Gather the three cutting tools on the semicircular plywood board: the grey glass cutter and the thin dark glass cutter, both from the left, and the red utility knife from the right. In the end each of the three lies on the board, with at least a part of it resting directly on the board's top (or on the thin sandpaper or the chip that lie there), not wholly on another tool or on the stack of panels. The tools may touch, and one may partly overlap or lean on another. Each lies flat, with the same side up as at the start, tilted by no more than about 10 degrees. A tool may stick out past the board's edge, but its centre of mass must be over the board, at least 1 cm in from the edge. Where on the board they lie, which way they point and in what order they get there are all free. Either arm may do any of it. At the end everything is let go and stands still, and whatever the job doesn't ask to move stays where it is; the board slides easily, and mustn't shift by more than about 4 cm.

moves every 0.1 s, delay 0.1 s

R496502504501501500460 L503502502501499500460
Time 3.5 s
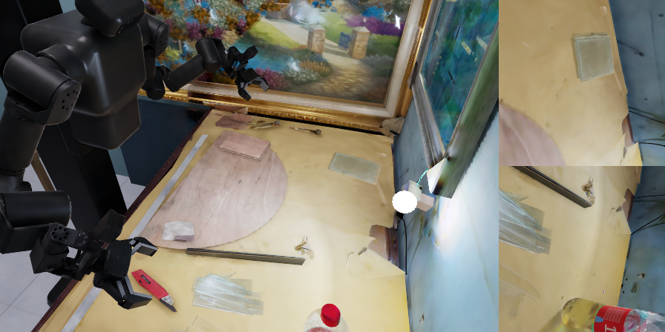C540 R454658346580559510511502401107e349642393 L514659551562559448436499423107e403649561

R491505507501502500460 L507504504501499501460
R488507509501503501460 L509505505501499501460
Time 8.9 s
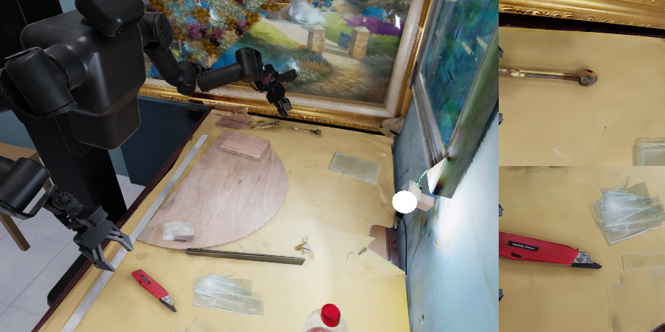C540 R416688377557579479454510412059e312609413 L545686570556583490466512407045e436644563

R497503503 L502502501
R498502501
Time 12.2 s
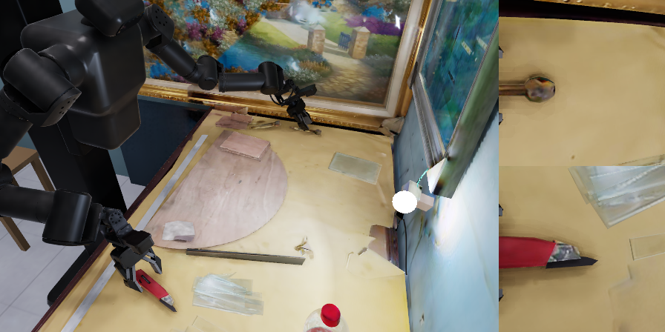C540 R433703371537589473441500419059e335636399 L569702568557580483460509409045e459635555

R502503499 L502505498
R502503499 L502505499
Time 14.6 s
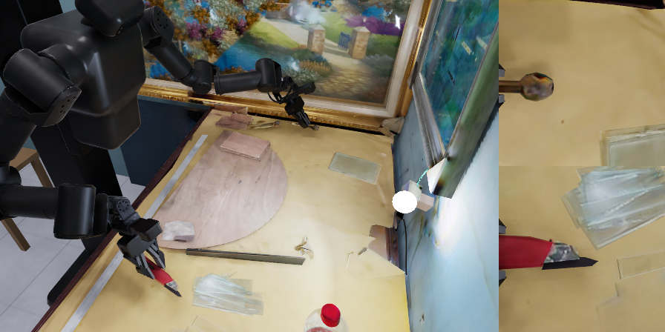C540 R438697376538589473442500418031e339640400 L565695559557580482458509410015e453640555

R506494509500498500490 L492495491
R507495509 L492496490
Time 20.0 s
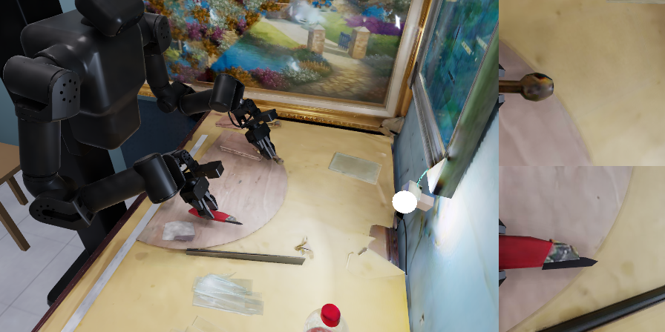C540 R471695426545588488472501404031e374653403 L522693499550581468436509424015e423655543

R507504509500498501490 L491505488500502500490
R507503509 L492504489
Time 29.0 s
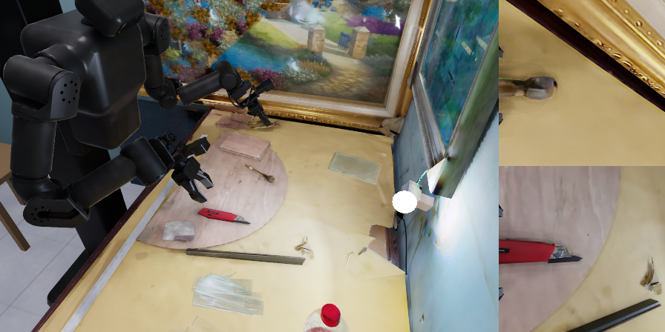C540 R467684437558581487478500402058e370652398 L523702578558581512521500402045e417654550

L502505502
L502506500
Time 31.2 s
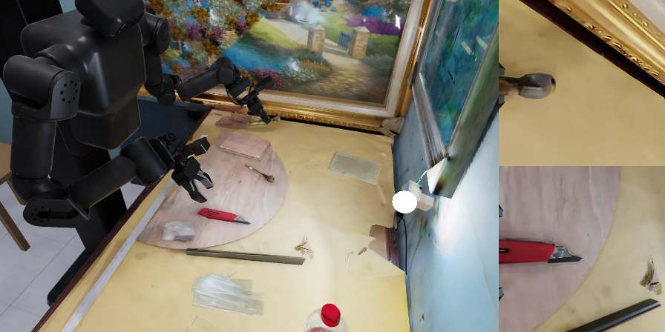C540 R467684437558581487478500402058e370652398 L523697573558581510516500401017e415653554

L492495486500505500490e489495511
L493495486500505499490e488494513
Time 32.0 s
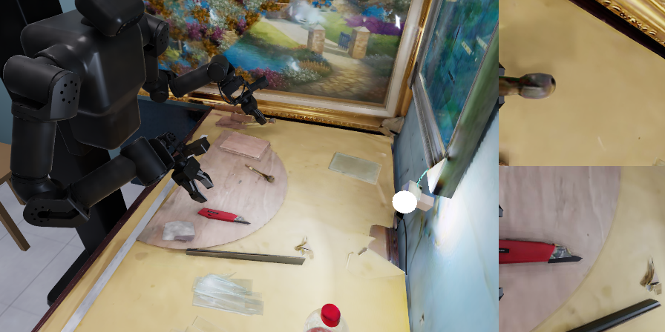C540 R467684437558581487478500402058e370652398 L517693562560580501502500400017e408650559

L493497487500505500490e491492514
L493498490501504500490
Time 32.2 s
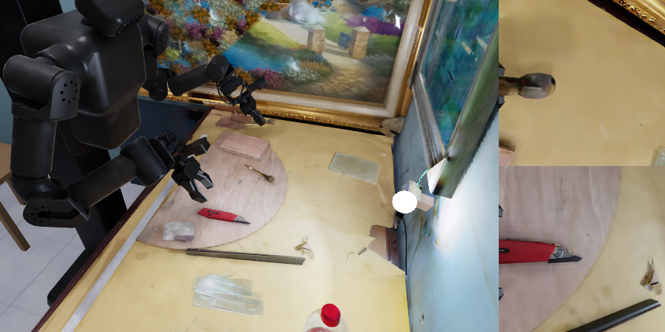C540 R467684437558581487478500402058e370652398 L515692559560580499498500400017e407649561

L493498487501505499490
L493497486500505499490
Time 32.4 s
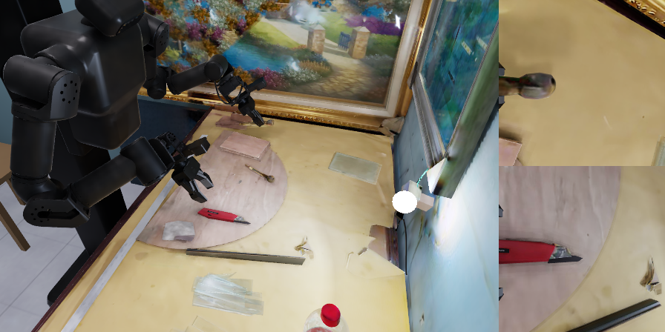C540 R467684437558581487478500402058e370652398 L514692557560580497496500400017e405648562

L493498488500505500490
L493498488500504500490e494493511
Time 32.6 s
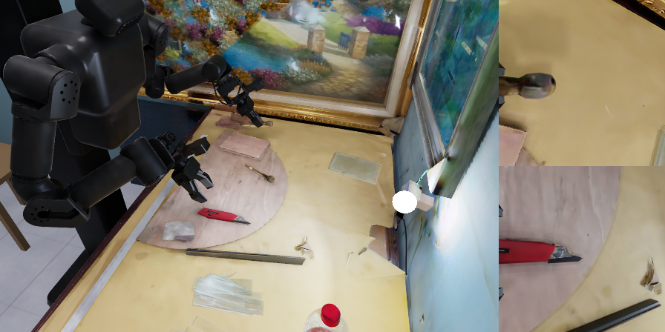C540 R467684437558581487478500402058e370652398 L513691555560580496492500400017e403648563

L493498486500505500490e494492512
L492499487500505500490
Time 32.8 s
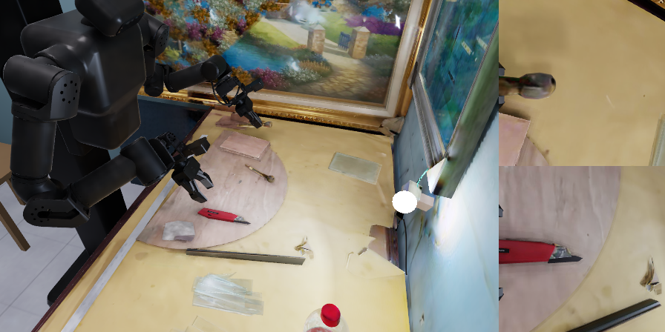C540 R467684437558581487478500402058e370652398 L511691552560580494489500401017e402646565

L493498486500505500490
L493498487500505500490
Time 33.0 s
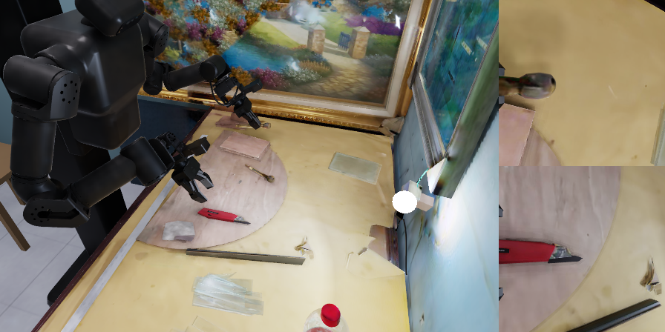C540 R467684437558581487478500402058e370652398 L510690550560580492486500401017e401645566

L493498487500505500490
L493499487500505500490
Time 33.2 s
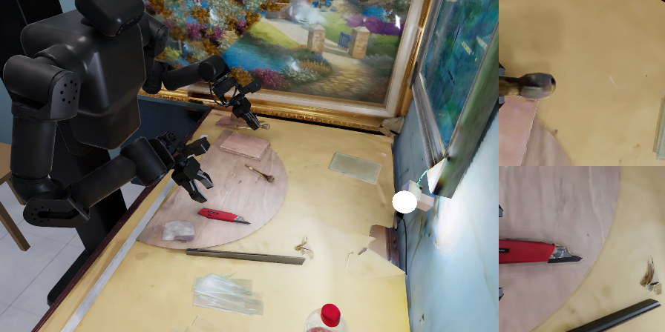C540 R467684437558581487478500402058e370652398 L509690547559580490483500402017e401645567

L493499486500505499490
L493499486500505499490e495492510
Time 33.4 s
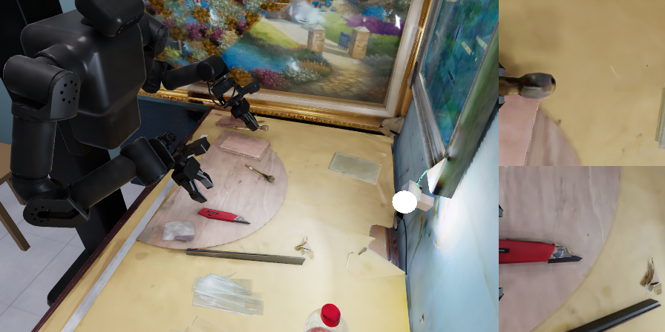C540 R467684437558581487478500402058e370652398 L507690545559580488479500402017e400644568

L493500487500505500490e497492510
L493500488500505500490
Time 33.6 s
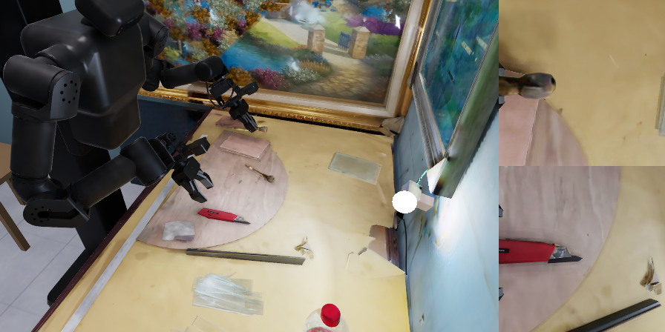C540 R467684437558581487478500402058e370652398 L506690542559579486476500403017e399643570

L492500486500505500490
L492500486500505500490
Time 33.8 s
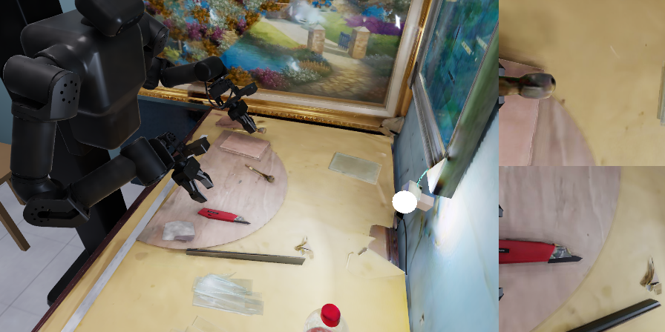C540 R467684437558581487478500402058e370652398 L505690539559579484473500404017e398642571

L493499486500505500490
L494499488500504500490
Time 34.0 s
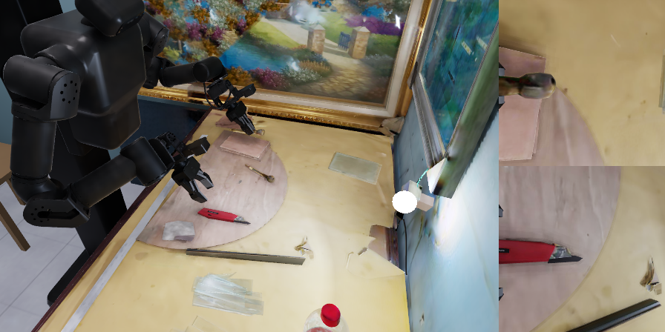C540 R467684437558581487478500402058e370652398 L503690537558579482470500405017e398641572

L493500487500505500490
L493501487500505500490
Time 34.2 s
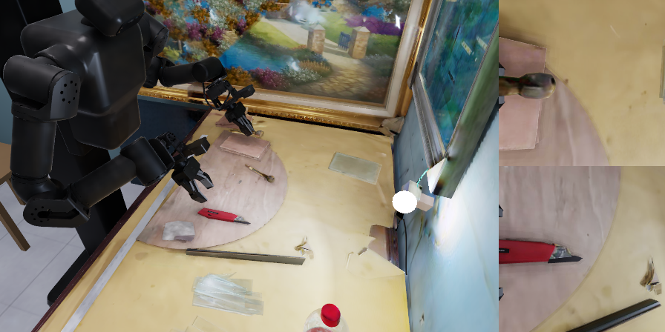C540 R467684437558581487478500402058e370652398 L502689535558579480468500405017e397641572

L492501486500505500490
L493500486500505500490
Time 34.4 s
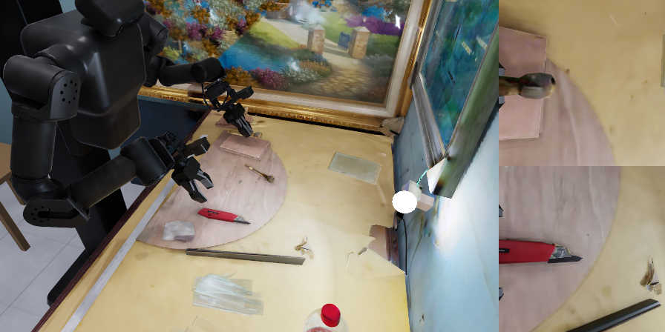C540 R467684437558581487478500402058e370652398 L501690532557579479464500407017e397640573

L493500487500505500490
L494500487500505500490
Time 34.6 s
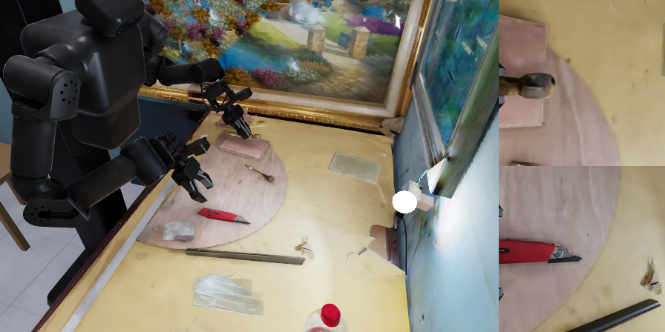C540 R467684437558581487478500402058e370652398 L499690529556580476460500408017e397639574

L493501487500505500490
L493501486500505500490
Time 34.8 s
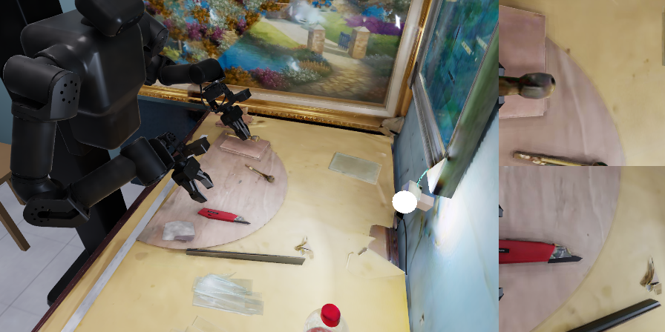C540 R467684437558581487478500402058e370652398 L498690527555580475458500409017e397639574

L492501486500505500490
L493500487500505500490
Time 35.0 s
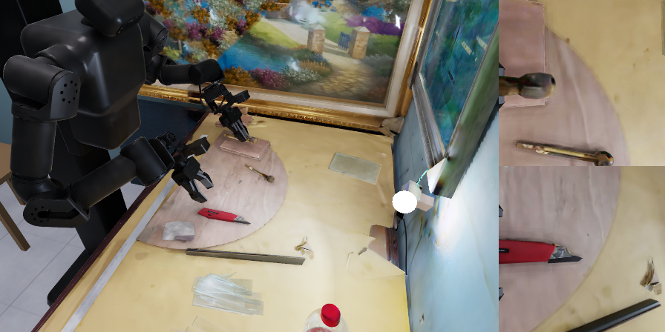C540 R467684437558581487478500402058e370652398 L496690524554580473454500411017e397638575

L493501487500505500490
L493502487500505500490
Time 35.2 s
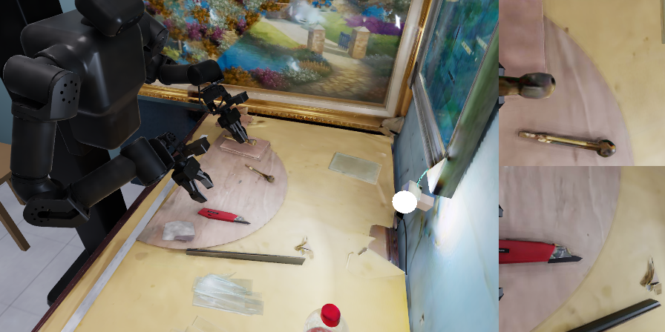C540 R467684437558581487478500402058e370652398 L495690522553580471451500413017e398638576

L492502486500505500490
L492502486500505500490
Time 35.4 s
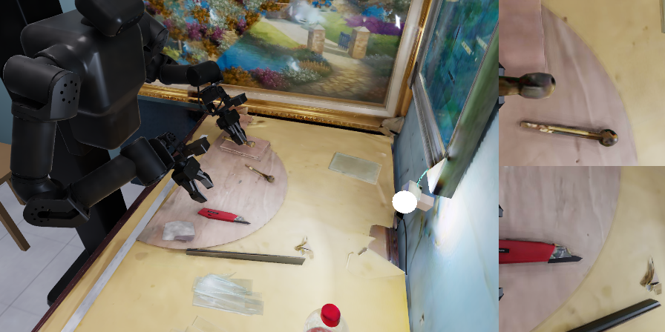C540 R467684437558581487478500402058e370652398 L494691519552580469449500414017e398637576

L493501487500505500490
L493502487500505500490
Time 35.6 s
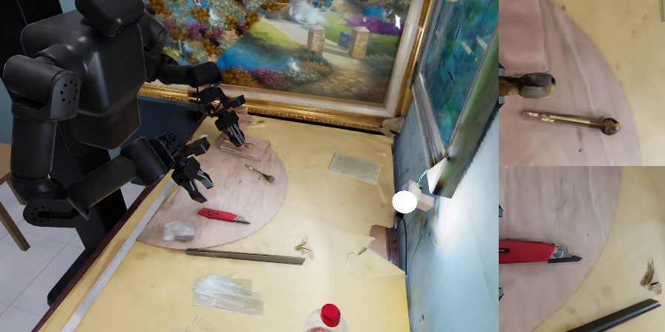C540 R467684437558581487478500402058e370652398 L492691517551580468446500416017e398637577

L494502487500505500490
L493503486499505500490
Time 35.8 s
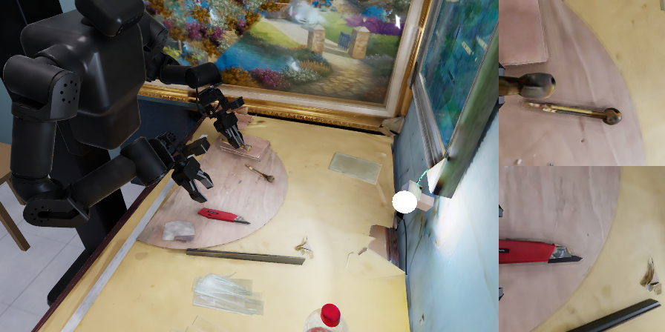C540 R467684437558581487478500402058e370652398 L491692515550580467444501417017e399637578

L494502486499505500490
L493503487500505500490
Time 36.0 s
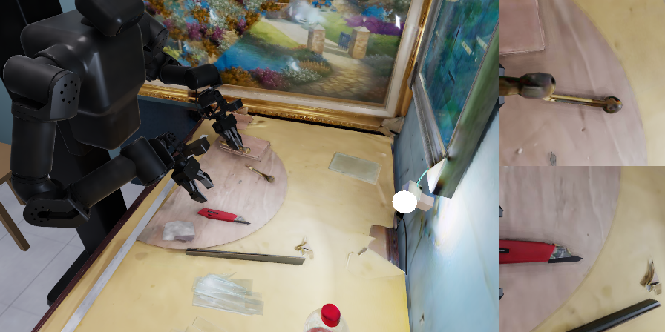C540 R467684437558581487478500402058e370652398 L489692512548580464440500420017e400636578

L494503488500505500490
L493504487500505500490
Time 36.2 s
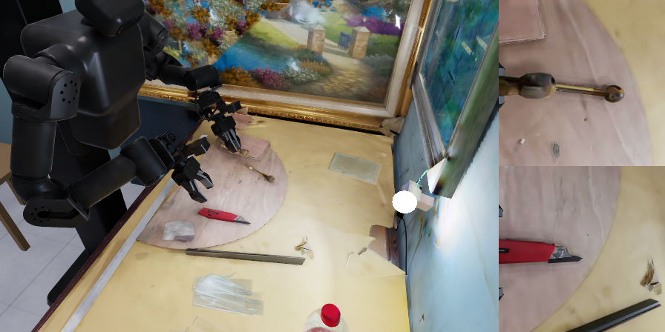C540 R467684437558581487478500402058e370652398 L488693510547580463438500421017e400636579

L494504487500505500490
L493505487500505501490
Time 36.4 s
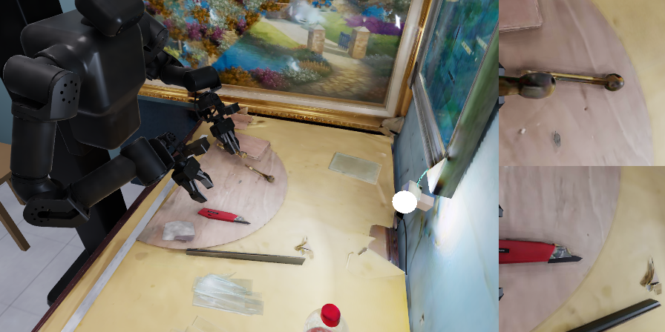C540 R467684437558581487478500402058e370652398 L487694507546580461435500424017e401636579

L495504488500504500490
L495505490500504500490
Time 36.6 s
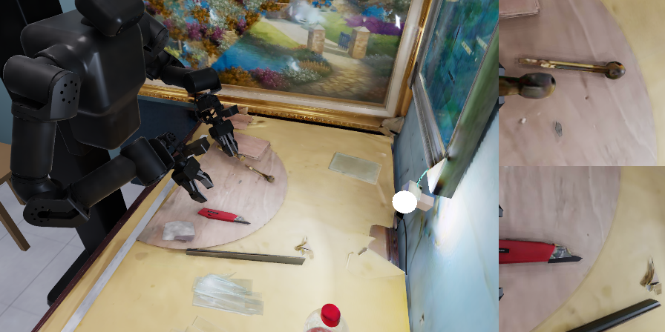C540 R467684437558581487478500402058e370652398 L486695505544580460433500426017e403636579

L495506491500504500490
L496506491501504500490
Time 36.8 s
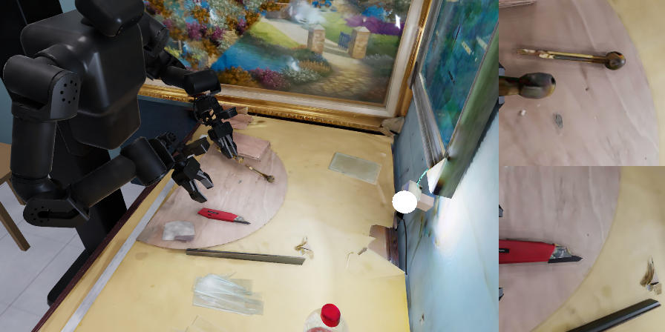C540 R467684437558581487478500402058e370652398 L484696503543580458431500428017e404636579

L496506491500503500490
L497505493500503500490
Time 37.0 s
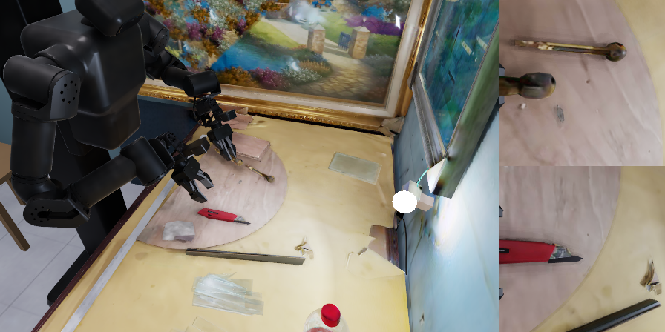C540 R467684437558581487478500402058e370652398 L483697501542580458429500430017e405636580

L496505494
L498503494500502500490
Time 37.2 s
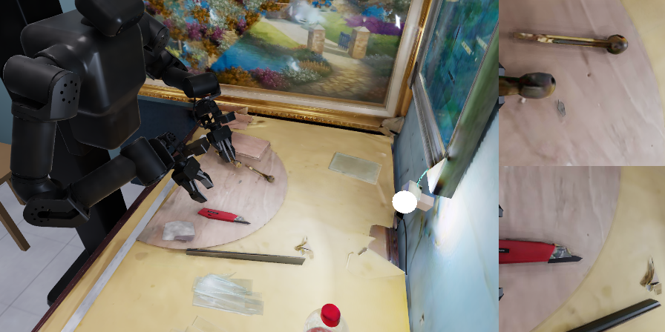C540 R467684437558581487478500402058e370652398 L482698499541581457427500431017e406636580

L498503495500502500490
L499503497
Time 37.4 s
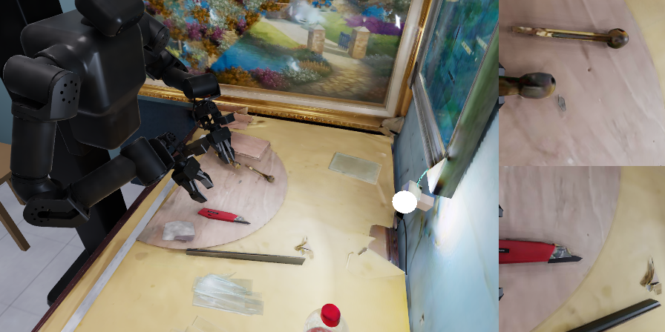C540 R467684437558581487478500402058e370652398 L482699498540581456426500432017e406636579

L499504498
L499505498
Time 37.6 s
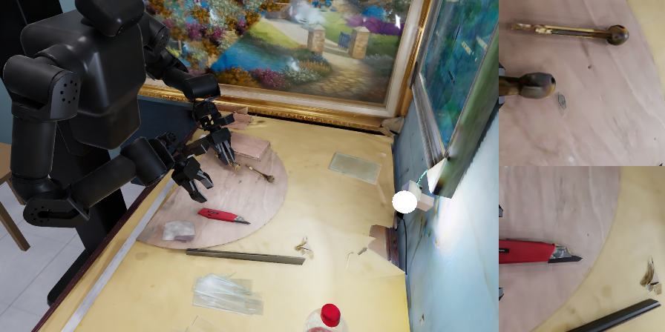C540 R467684437558581487478500402058e370652398 L482700498540581456426500433017e406636579

L500505497
L499504497
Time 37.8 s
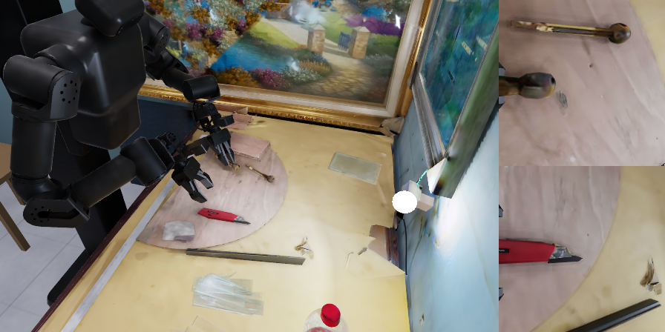C540 R467684437558581487478500402058e370652398 L481701497540581456426500433017e406637579

L500504497500501500490
L500504498
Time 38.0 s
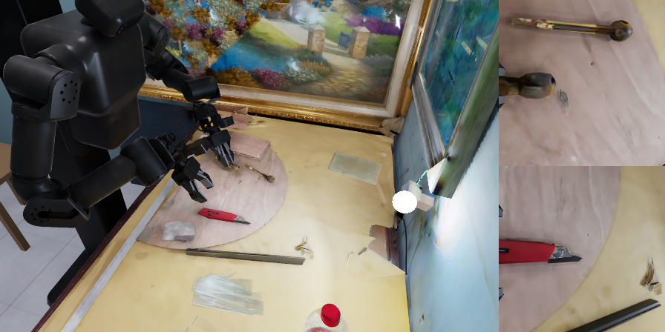C540 R467684437558581487478500402058e370652398 L481702497539581456426500433017e407637579

L500504498
L499504498
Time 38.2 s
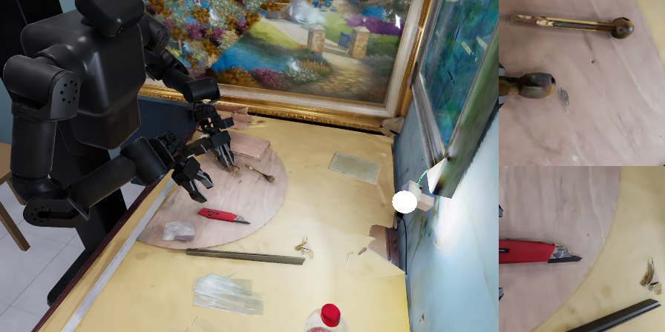C540 R467684437558581487478500402058e370652398 L481702497539581456425500433017e407637579

L499504498
L499504498
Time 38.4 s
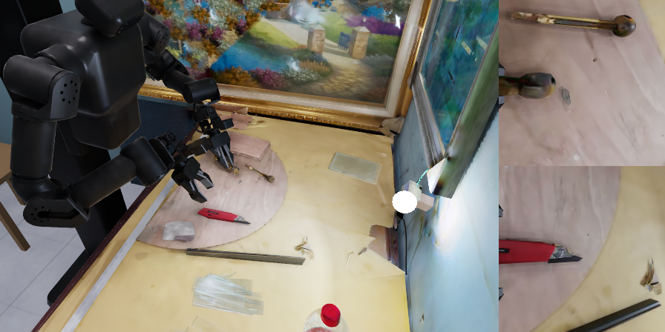C540 R467684437558581487478500402058e370652398 L481703496539581456425500434017e407637579

L500503498
L500502498
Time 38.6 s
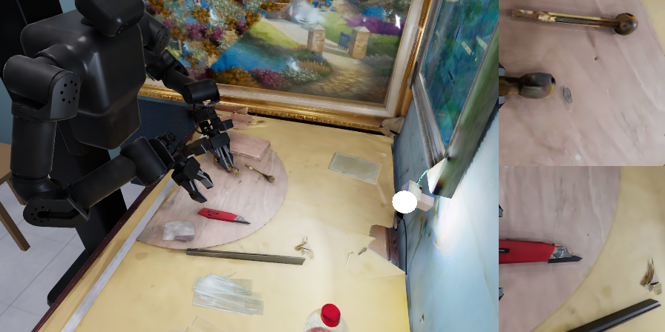C540 R467684437558581487478500402058e370652398 L480704496539581456425500434017e407637579

hold
hold
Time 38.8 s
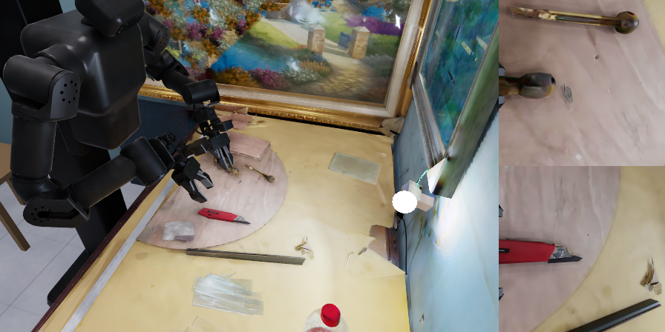C540 R467684437558581487478500402058e370652398 L480704496539581456425500434017e407637578

hold
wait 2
L501499500500500500530
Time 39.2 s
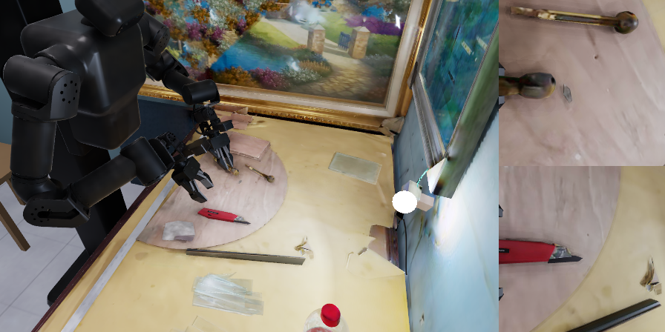C540 R467684437558581487478500402058e370652398 L480704496539581456425500434017e407637578

L501498500500500500530
L498490502498500499526
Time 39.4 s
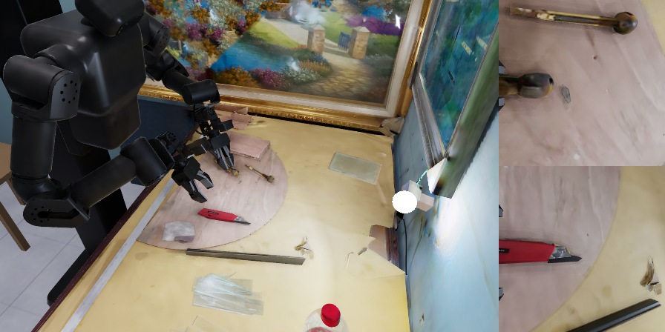C540 R467684437558581487478500402058e370652398 L481704496539581456425500434029e407637578

L496481505497500498509
L490472511495500496500
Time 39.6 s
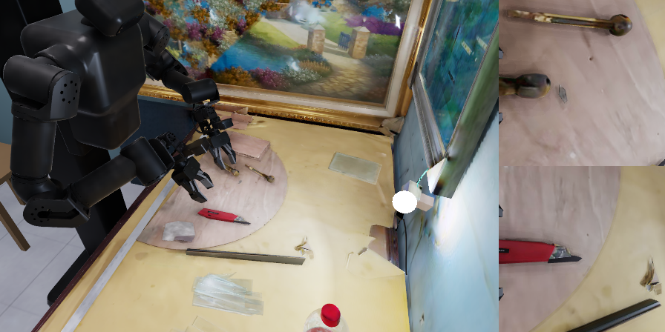C540 R467684437558581487478500402058e370652398 L481702496540580455425500433045e405636580

L486466516493500494500
L479465523494501494500
